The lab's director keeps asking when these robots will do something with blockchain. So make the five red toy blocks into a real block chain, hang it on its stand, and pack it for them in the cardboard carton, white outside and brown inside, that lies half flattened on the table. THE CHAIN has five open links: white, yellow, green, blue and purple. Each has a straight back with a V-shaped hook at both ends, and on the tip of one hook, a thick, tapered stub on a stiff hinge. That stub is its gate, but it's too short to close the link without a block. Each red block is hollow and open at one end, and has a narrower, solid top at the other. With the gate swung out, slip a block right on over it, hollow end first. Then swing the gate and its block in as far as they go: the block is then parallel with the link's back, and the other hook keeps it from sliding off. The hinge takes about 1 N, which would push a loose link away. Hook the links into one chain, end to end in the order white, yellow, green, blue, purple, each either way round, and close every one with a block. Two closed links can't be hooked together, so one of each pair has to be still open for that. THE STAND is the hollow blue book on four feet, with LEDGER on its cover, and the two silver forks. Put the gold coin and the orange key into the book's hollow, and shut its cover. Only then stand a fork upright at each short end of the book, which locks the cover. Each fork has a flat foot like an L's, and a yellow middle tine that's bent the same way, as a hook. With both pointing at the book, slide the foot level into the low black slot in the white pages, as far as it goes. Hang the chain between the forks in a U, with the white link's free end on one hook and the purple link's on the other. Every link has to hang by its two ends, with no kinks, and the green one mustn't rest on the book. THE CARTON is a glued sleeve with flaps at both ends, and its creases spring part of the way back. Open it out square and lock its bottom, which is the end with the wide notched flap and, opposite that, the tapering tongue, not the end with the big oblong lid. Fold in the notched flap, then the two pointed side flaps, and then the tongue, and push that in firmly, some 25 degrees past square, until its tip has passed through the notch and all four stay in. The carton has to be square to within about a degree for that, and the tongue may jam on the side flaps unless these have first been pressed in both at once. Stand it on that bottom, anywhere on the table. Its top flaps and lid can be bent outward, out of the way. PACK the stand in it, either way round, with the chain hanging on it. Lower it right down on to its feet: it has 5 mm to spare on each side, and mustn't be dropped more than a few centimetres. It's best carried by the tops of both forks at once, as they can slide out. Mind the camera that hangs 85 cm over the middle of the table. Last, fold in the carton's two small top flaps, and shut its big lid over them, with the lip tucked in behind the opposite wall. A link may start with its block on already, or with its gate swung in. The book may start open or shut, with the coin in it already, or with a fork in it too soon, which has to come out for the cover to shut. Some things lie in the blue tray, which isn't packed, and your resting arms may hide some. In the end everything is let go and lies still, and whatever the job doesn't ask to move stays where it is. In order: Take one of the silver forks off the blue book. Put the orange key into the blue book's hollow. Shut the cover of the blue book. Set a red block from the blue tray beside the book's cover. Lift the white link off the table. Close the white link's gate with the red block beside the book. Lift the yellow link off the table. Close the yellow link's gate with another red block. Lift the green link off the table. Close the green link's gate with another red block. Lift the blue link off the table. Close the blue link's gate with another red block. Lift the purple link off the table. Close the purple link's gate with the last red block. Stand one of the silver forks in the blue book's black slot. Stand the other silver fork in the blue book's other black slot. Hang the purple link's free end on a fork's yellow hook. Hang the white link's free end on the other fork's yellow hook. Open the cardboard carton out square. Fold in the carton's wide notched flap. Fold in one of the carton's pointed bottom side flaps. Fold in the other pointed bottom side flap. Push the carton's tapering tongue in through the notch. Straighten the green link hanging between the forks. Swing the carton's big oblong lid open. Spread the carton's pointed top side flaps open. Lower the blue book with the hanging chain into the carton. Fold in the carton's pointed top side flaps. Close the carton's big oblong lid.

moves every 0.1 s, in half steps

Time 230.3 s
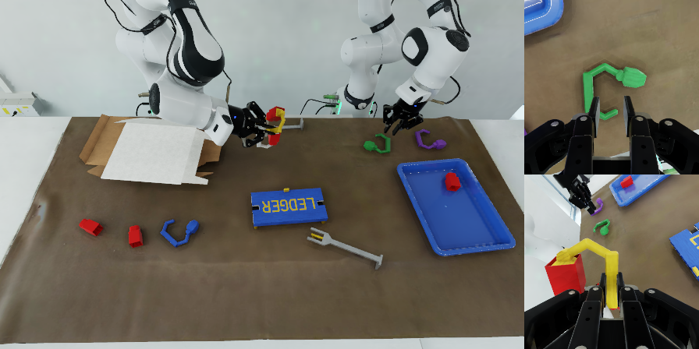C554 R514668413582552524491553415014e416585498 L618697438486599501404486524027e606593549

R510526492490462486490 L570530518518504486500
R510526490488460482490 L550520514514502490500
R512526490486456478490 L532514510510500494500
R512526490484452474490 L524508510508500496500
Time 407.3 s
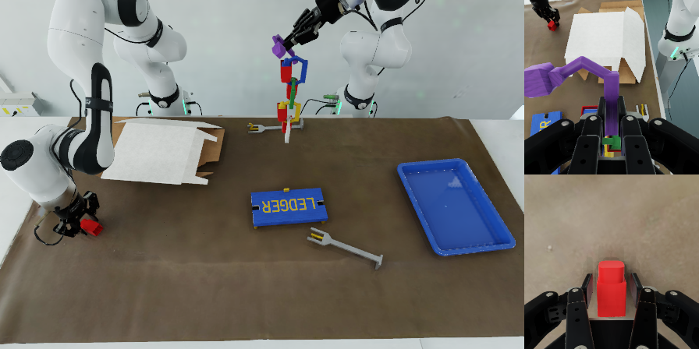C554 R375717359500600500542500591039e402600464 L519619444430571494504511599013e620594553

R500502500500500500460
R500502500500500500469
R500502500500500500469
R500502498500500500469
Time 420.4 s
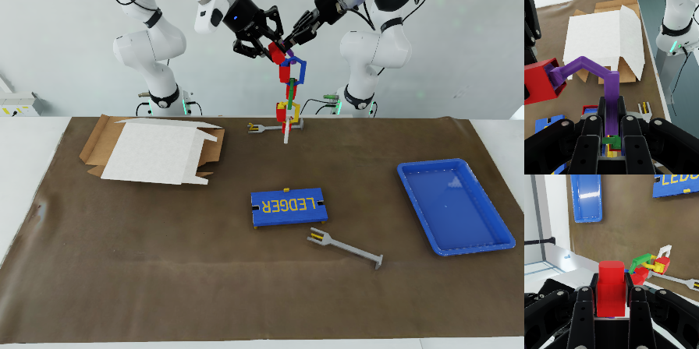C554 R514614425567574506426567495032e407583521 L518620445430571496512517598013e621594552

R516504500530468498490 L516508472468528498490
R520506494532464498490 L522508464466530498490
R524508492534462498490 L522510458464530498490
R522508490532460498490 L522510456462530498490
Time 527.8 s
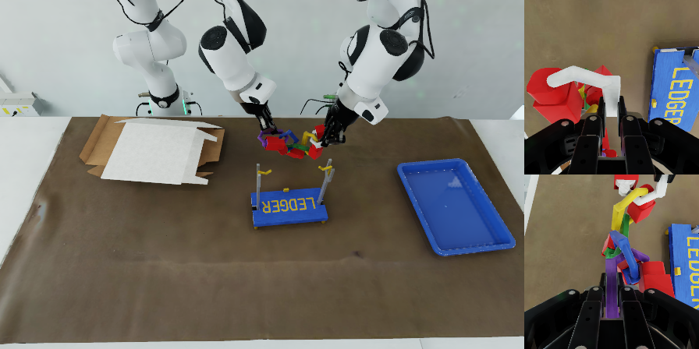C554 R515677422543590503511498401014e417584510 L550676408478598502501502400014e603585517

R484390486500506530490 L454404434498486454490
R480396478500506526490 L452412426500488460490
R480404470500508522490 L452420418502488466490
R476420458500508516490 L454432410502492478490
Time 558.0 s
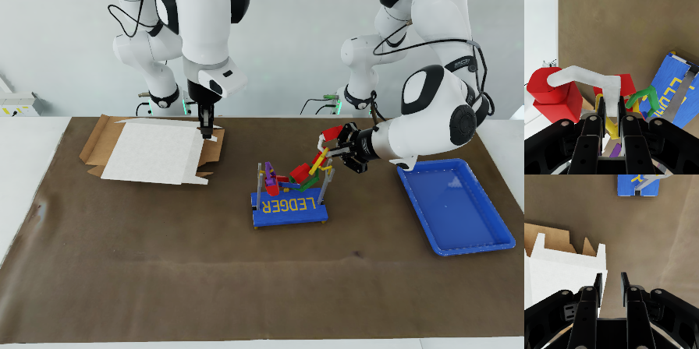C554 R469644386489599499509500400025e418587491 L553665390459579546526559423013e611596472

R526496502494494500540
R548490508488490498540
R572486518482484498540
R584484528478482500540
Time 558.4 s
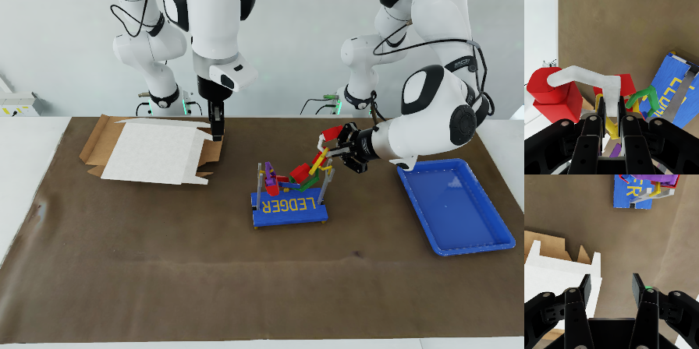C554 R477642387492599493514495401057e418587492 L553665390459579546526559423013e611596472

R566484530480486502537
R560492530476486504524
R560498526470486506511
R546504522472488508500
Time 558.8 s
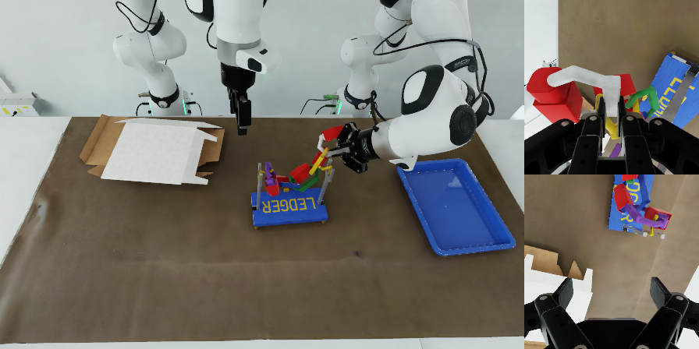C554 R490641390496599483524485404088e419586496 L553665390459579546526559423013e611596472

R544524524472488508500
R542542522470488508500
R532544516472490508500
R530556518472488508500
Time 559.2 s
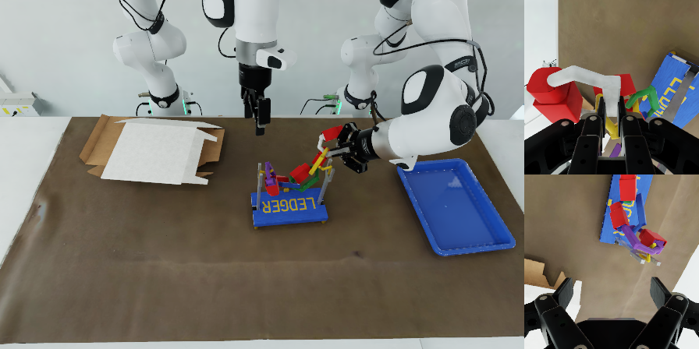C554 R499648393498596472531474409088e419585500 L553665390459579546526559423013e611596472

R532560518470488508500
R528556518470488508500
R532560520470486508500
R536562518468486508500
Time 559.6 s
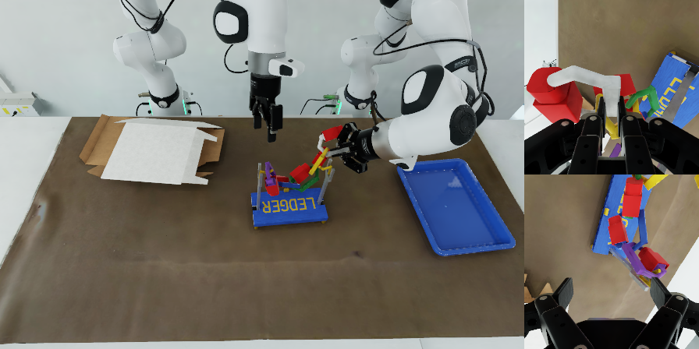C554 R506658394499592461539464415088e420585502 L553665390459579546526559423013e611596472

R532554514470488506500
R536558506470486506500
R540560496470484506500
R540554490472486506500
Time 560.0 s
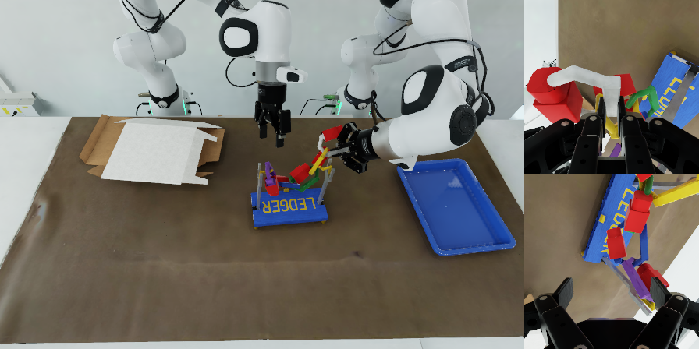C554 R511667395500586449546454424088e421585502 L553665390459579546526559423013e611596472

R542556478476488506500
R542550470478488504500
R542544466480490504500
R540538468482490502500
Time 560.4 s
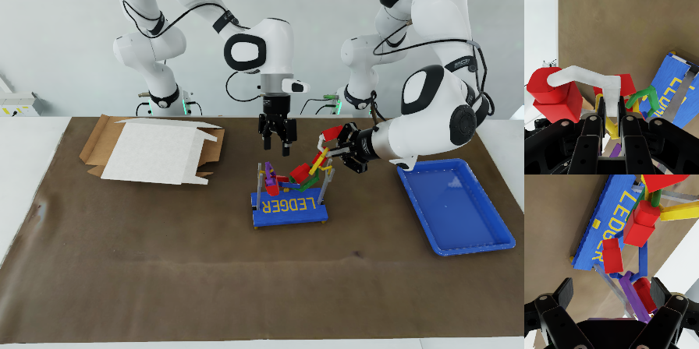C554 R515675392501580441552449432088e423586497 L553665390459579546526559423013e611596472

R532524478488494502500
R530514478488494500500
R530506476488496500500
R530504474488496500500
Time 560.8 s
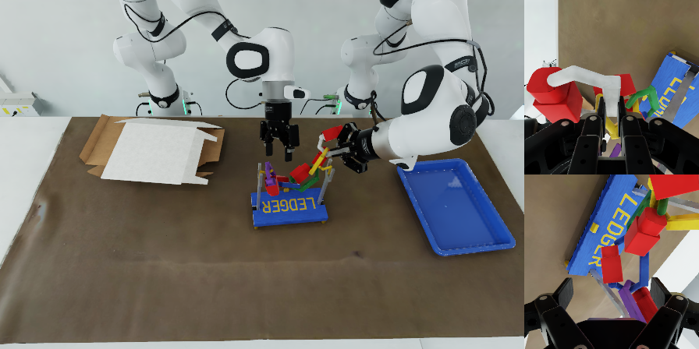C554 R517679391502579438554447435088e424587494 L553665390459579546526559423013e611596472

R530506474488496500500
R530508474488496500500
R530510472488496500500
R530510472488496500500
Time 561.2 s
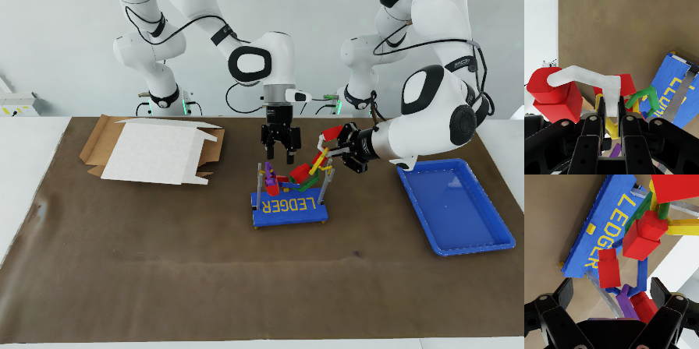C554 R518681389503577436556446438088e425588492 L553665390459579546526559423013e611596472

R528506476490498500500
R526500478492498498500
R524496482494498498500
R522492482492500498500
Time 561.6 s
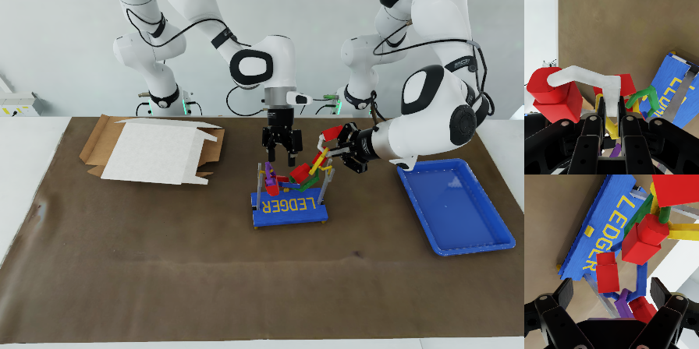C554 R519682388503576435556445438088e426589490 L553665390459579546526559423013e611596472

R520492484492500500500
R520494484492500500500
R518494484494500500500
R518496484494500500500
R518496484494500500500
R518496484494500500500
R518496484494500500500
R518496484494500500500
R516496486
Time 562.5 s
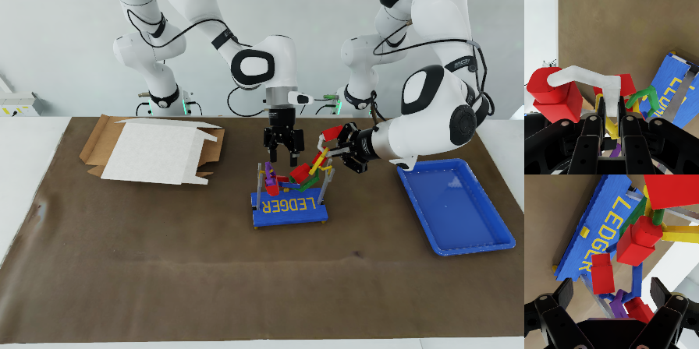C554 R520681387504575434556444439088e426589490 L553665390459579546526559423013e611596472

R510498490
R504498494
R500498496
R498496498
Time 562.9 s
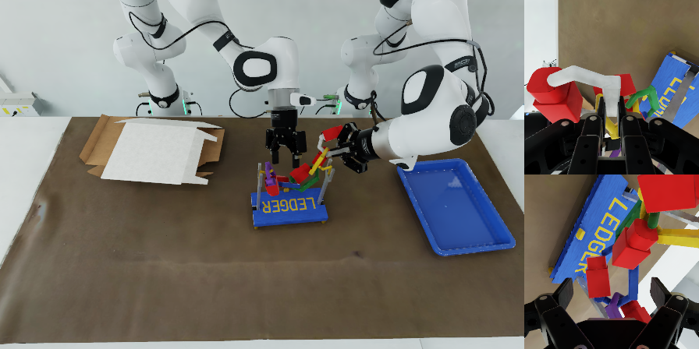C554 R522681386504575434556443440088e427590488 L553665390459579546526559423013e611596472

R498496500
hold
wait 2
R498510490
R498520480
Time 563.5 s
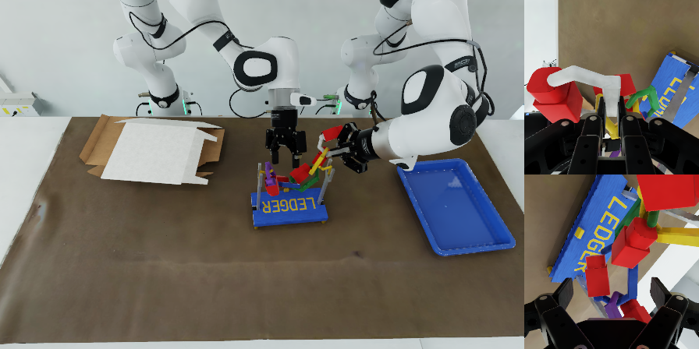C554 R521681386503574433556443440088e427590488 L553665390459579546526559423013e611596472

R500530472
R504536468
R508530476
R510526480
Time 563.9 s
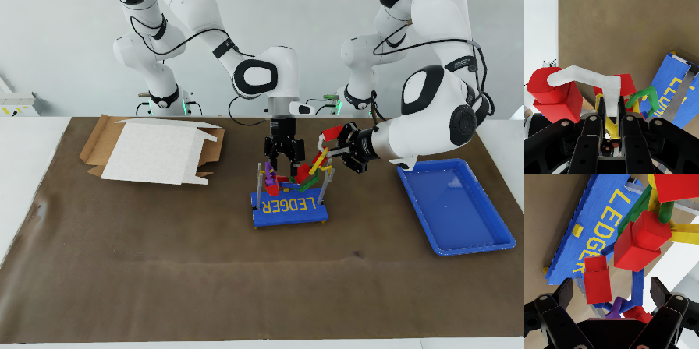C554 R520686382502574433556444440088e428592484 L553665390459579546526559423013e611596472

R510522482
R510514488
R508512488
R508512488
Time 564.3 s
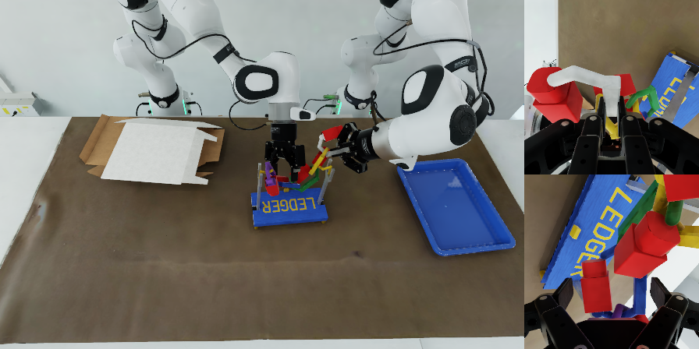C554 R521688380502574433556444439088e429593482 L553665390459579546526559423013e611596472

R508512488
R508514488
R510516488
R510516488
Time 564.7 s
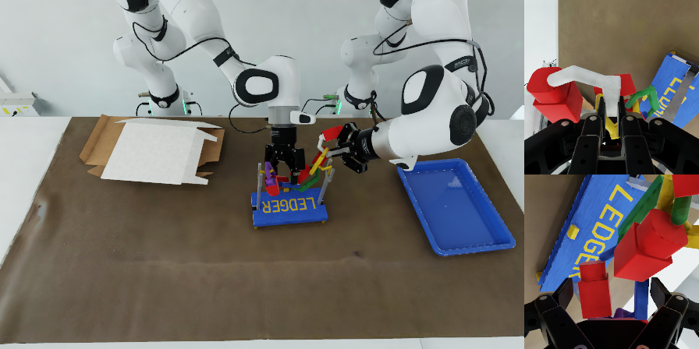C554 R521690378502574433556444439088e430594480 L553665390459579546526559423013e611596472

R510512490
R510506494
R508502498
R508500500
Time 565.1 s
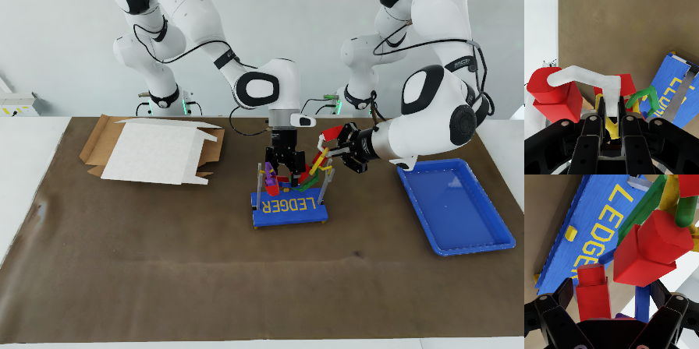C554 R521691377502574433556444439088e431595479 L553665390459579546526559423013e611596472

R506500500
R506500500
R506500500
R506500500
R504500500
hold
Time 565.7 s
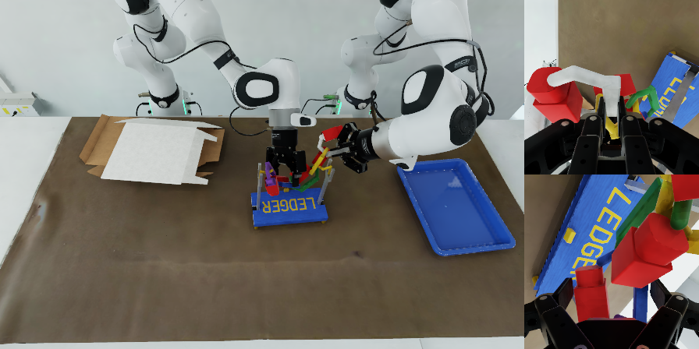C554 R522691377503574433556443440088e431595479 L553665390459579546526559423013e611596472

hold
hold
hold
R498502500500500500491
R498502500500500500491
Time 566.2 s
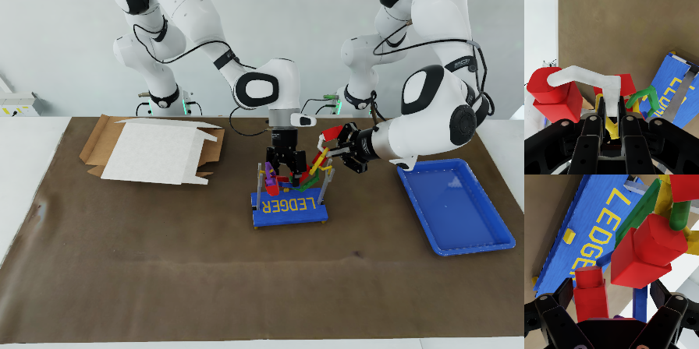C554 R522691377504574433556443440083e431595479 L553665390459579546526559423013e611596472

R498502500500500500491
hold
hold
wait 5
R500500500500500500485
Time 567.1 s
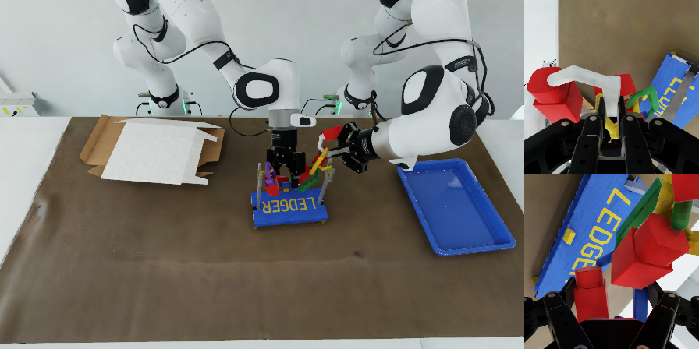C554 R522691377504574433556443440078e431595479 L553665390459579546526559423013e611596472

R500500500500500500485
R500500502500500500486
R498500502500500500492
R498500502500500500492
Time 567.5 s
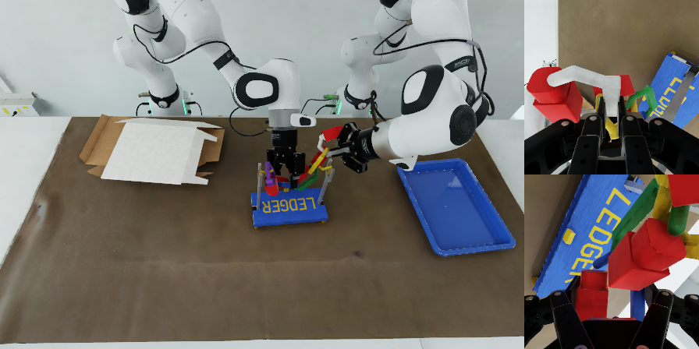C554 R522691377504574433556443440071e431595479 L553665390459579546526559423013e611596472

R498500502500500500492
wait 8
R498500500500500500517
R498500500500500500517
R498500500500500500517
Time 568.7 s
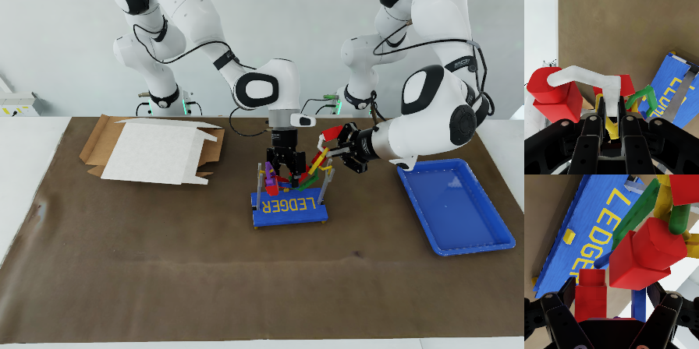C554 R522691377504574433556443440085e431595479 L553665390459579546526559423013e611596472

R498500500500500500506
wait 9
R500492508
R500484514
R498472526
R496460536
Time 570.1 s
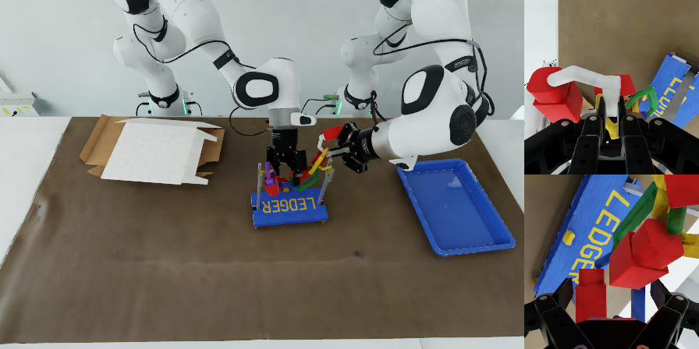C554 R523690378505574433556442441088e430594480 L553665390459579546526559423013e611596472

R494444552
R492434564500500500500
R498424576500498498460
R502418582500496498460
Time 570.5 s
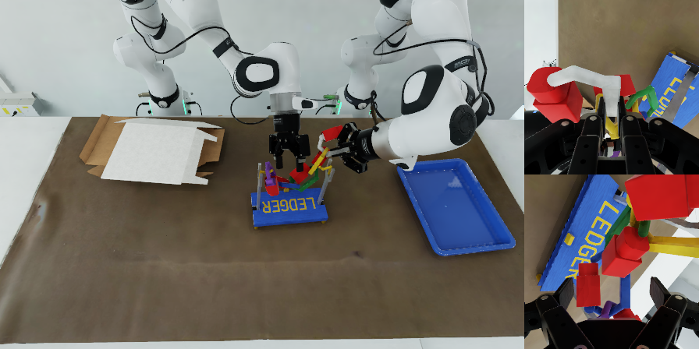C554 R525681385508572431556440443078e428591487 L553665390459579546526559423013e611596472

R512416586498492496460
R520414586496490494460
R528414586494488492460
R532416586494488490460
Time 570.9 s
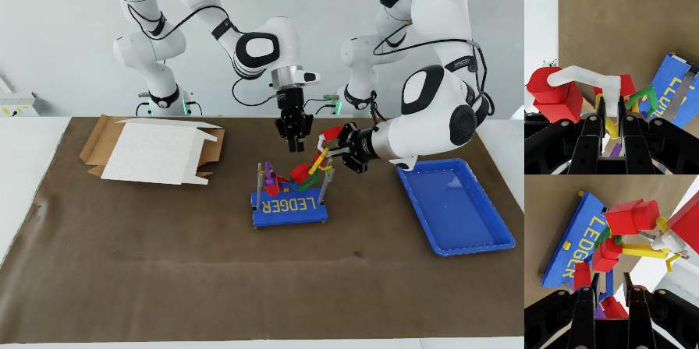C554 R530668395515568428556434449022e424587497 L553665390459579546526559423013e611596472

R538418582494486490471
R542420578494486488486
R552432562494486486495
R556446548494488486500
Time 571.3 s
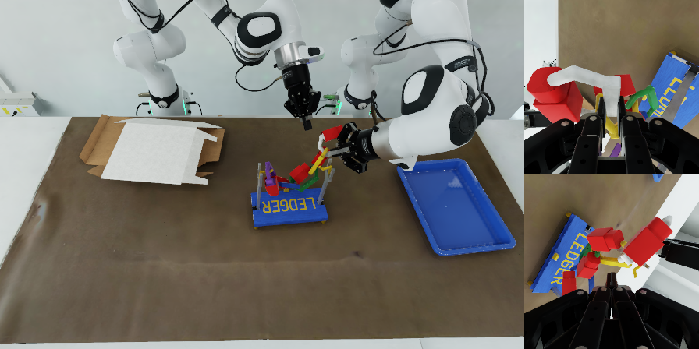C554 R538657405526563427556428458001e422585504 L553665390459579546526559423013e611596472

R544464530496492490500
R546472516496492490500
R548472506494492490500
R550470502494492490500
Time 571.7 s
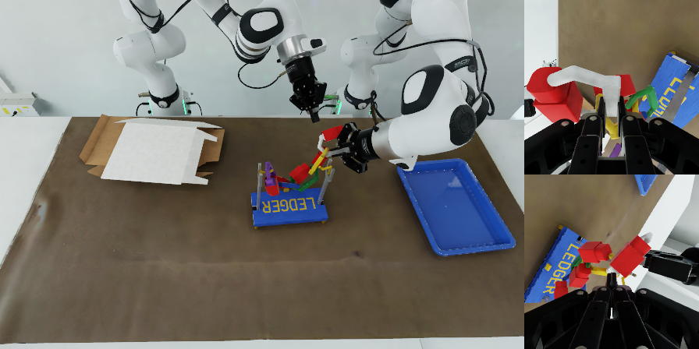C554 R543654408532560427554425462001e422585504 L553665390459579546526559423013e611596472

R550476500494492490500
R544482498498494494500
R544488496498496494500
R544488496500496494500
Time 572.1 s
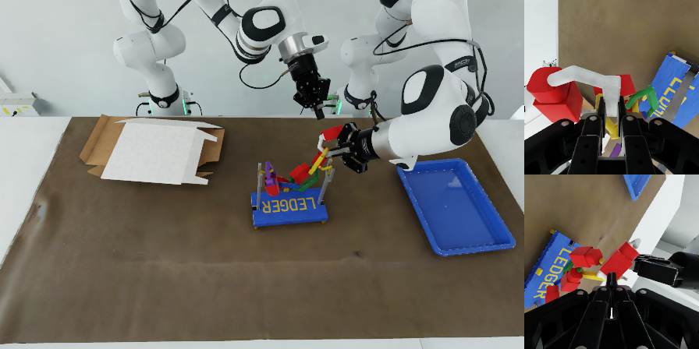C554 R546652409535557426553423466001e422585504 L553665390459579546526559423013e611596472

R544488496498496494500
R544488496498496494500
R544488496498496494500
R542488496500496494500
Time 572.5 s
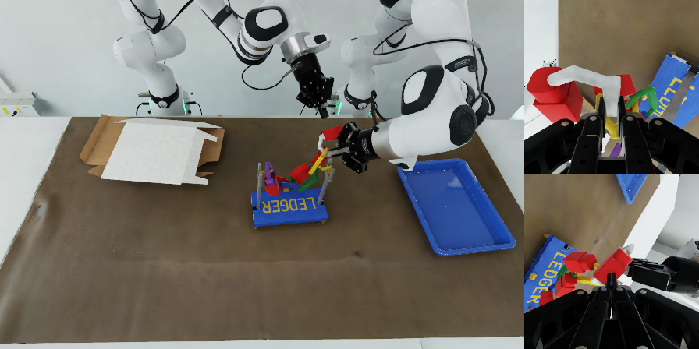C554 R549651409538555426552421468001e423586503 L553665390459579546526559423013e611596472

R538490494
R532490494
R528492494
R526492496
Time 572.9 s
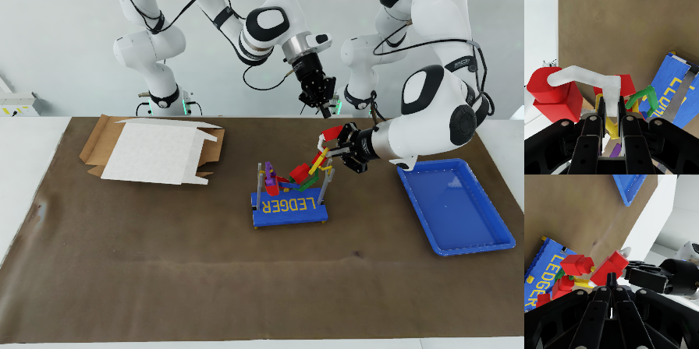C554 R550651409539555426552421468001e424586502 L553665390459579546526559423013e611596472

R524492496
R524492496
R524492496
R524492496
R524494496
R522496496
R514498494
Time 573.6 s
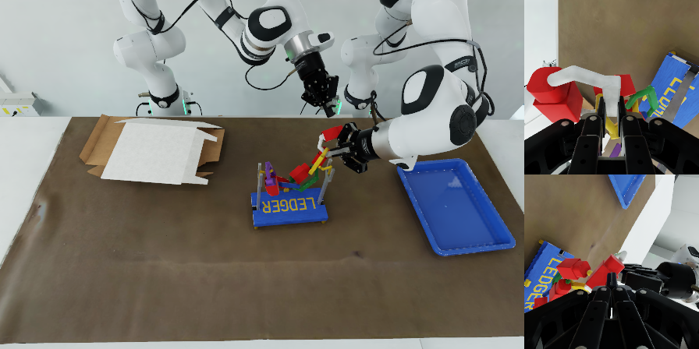C554 R552650409540555427551420468001e424586501 L553665390459579546526559423013e611596472

R508500494
R506498494
R504498496
R504496496
R504498496
R504498496
R502498496
R502498496
R502498496
R502498496
R502498496
R502498496
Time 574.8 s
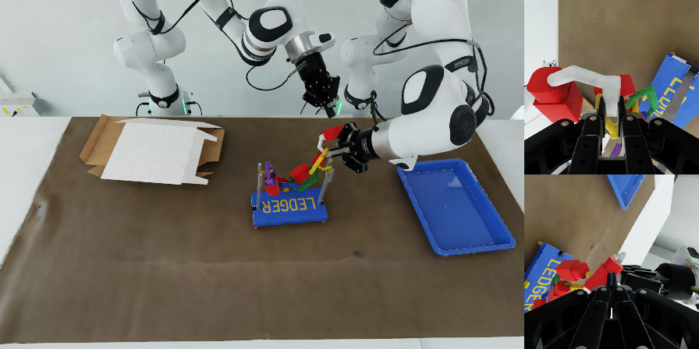C554 R553650409540555427551420468001e425586500 L553665390459579546526559423013e611596472

hold
hold
hold
hold
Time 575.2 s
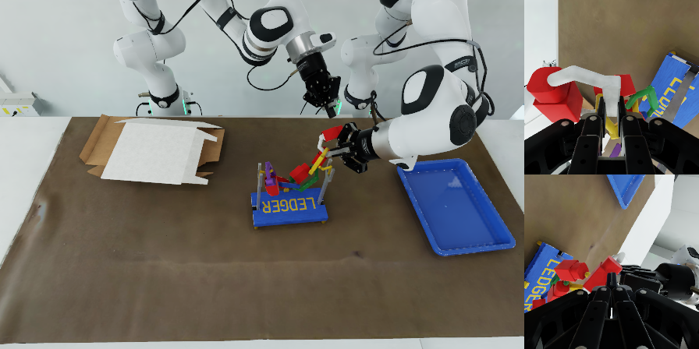C554 R553650409540555427551420468001e425586500 L553665390459579546526559423013e611596472

hold
hold
hold
R502506492
R506512484
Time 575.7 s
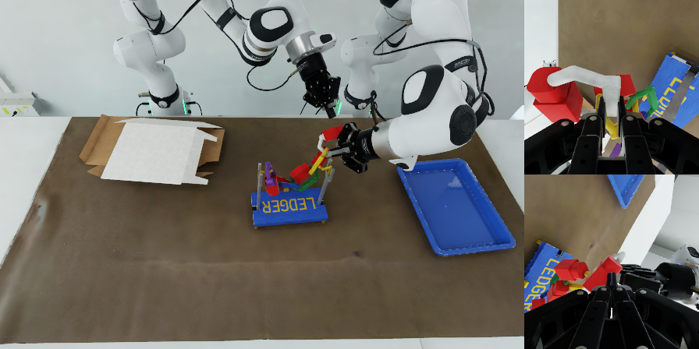C554 R553650408540555426551420468001e425587499 L553665390459579546526559423013e611596472

R506512486
R508514484
R510514484
R508510488
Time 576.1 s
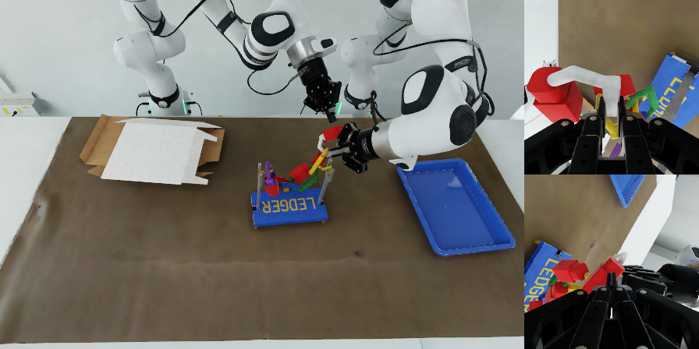C554 R554652406539555426552420468001e426587497 L553665390459579546526559423013e611596472

R506508488
R506506488
R506506488
R506506488
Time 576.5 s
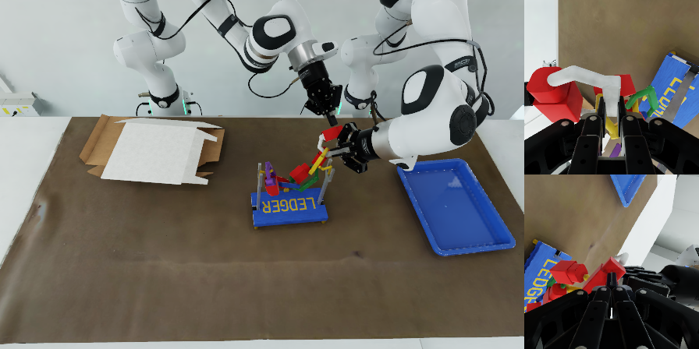C554 R554653404539555426552420468001e427588495 L553665390459579546526559423013e611596472

R506508490
R506508490
R504506494
R504502496
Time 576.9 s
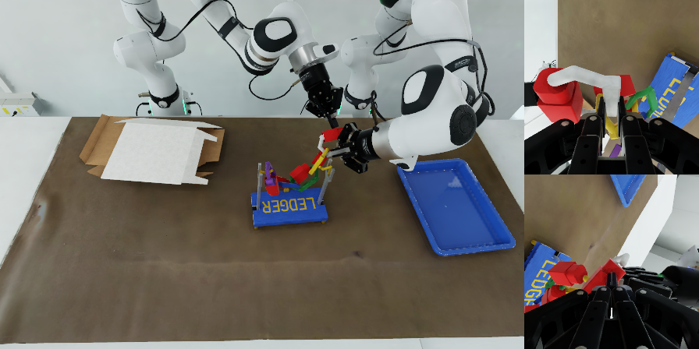C554 R555654403540555426552420468001e428589494 L553666390460579546527559423013e611596472

R502502496
R502502496
R500502496
R500502496
R500502496
R500502496
R500502496
R500502496
R500502496
R500502496
R500502498
R498504498
R498504498
R498504498
R498504498
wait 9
R500506496
R502508492
R496498506
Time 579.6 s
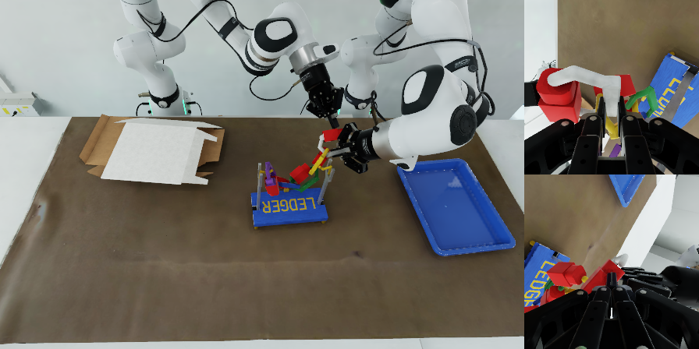C554 R555654403540555426551420468001e428589494 L553666390460579546527558423013e611596472

R488488520
R470474536502502500518
R454460550506504498518
R424454550514508496517
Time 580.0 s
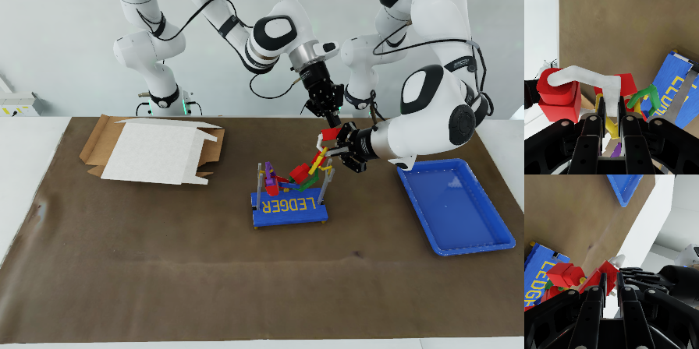C554 R555652404540556427549420466016e427588495 L552665390459578547526559423013e611596472

R398454548520512496500 L506502498
R392456538518510498500 L510504494
R384458530520512496500 L510504494
R382464526524514494500 L510504494
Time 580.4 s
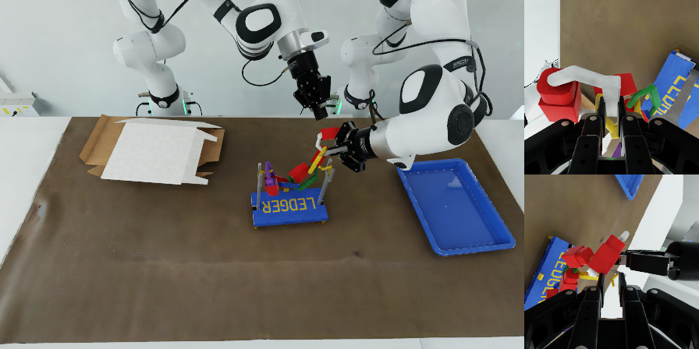C554 R543647405536563431545424453018e421585504 L552665391459578547525559423013e611596472

R382468524526514494500 L510504494
R382466524526516494500 L510504494
R384468526526516492500 L510504494
R388470528526516492500 L508502496
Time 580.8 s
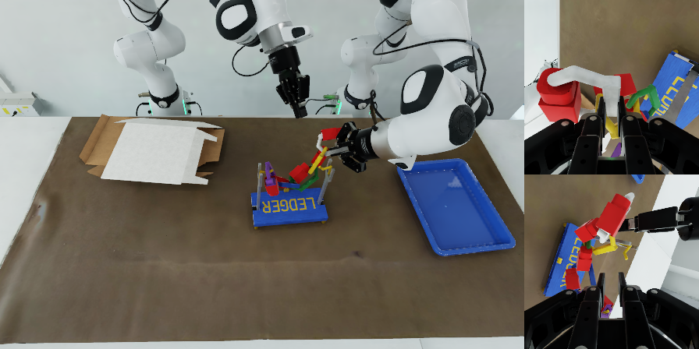C554 R528644403532571437537430439018e415583512 L553665390459578547526559424013e611596472

R388474528526516494500 L506502496
R388478524528518494500 L504502498
R394480524528518494500
R396484520528518494500
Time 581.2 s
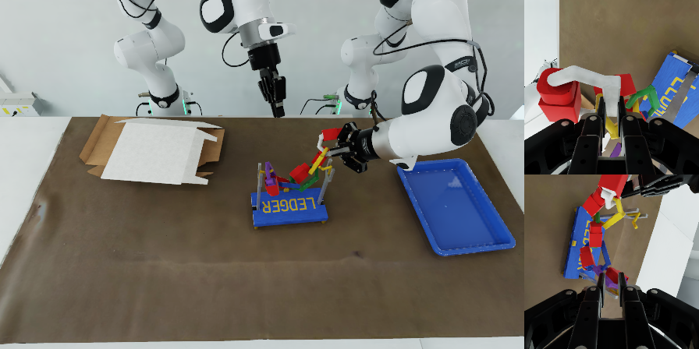C554 R513642400526579444528438426018e410583516 L553665390459578547526559424013e611596472

R398488516528518492500
R404490514528516492500
R406490510528516492500 L496500496496502496490
R410488510528516492500 L490498494494504492490
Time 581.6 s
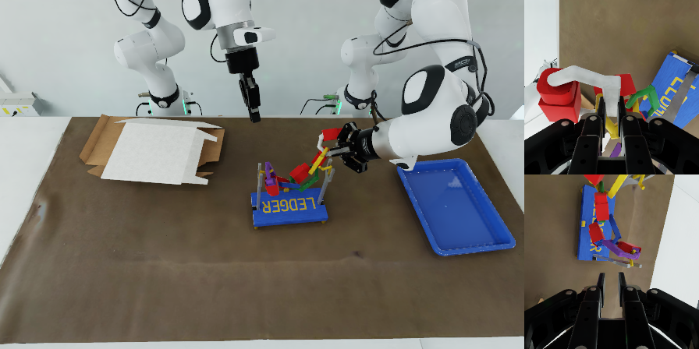C554 R498642396521585452517449416018e407583517 L553665390459579546526559424013e611596472

R416486508526516492500 L484496492492504488490
R418484506526518492500 L474494490488504484490
R418484504526518492500 L466492488486506480490
R420482502526518492500 L464494486484506480490
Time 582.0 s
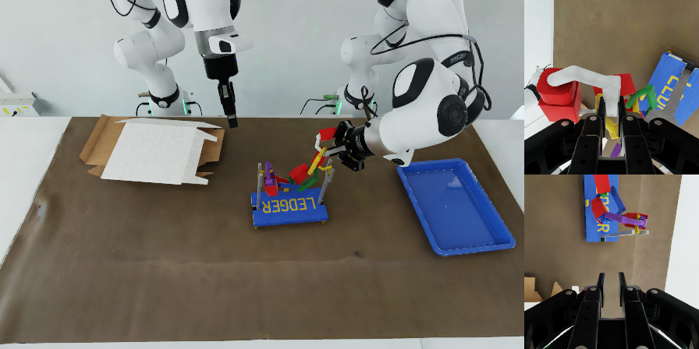C554 R484643393515591461506459409018e405583517 L551664389466583544529554421013e609596472

R420482498526518494500 L462492482482506478490
R422484494526520494500 L462494480482508478490
R428486492526518494500 L464494478482508478490
R432490488526520492500 L462494474482510476490
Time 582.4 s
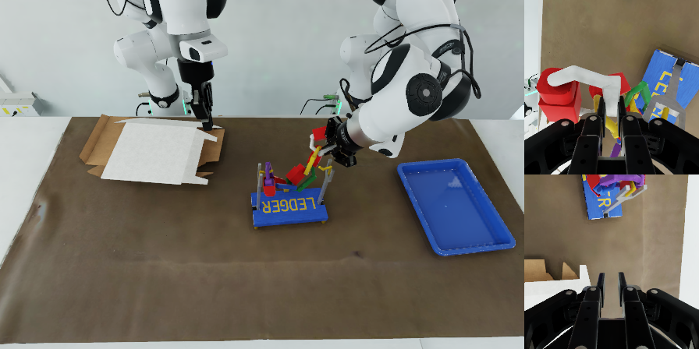C554 R468642390509595470494470405018e405583515 L547662389478590538531543416013e605596473

R434492484526520492500 L462496468482512476490
R438492484526522492500 L460500464482512476490
R438490482526522494500 L460502462484514476490
R438490482526524494500 L462504460486514476490
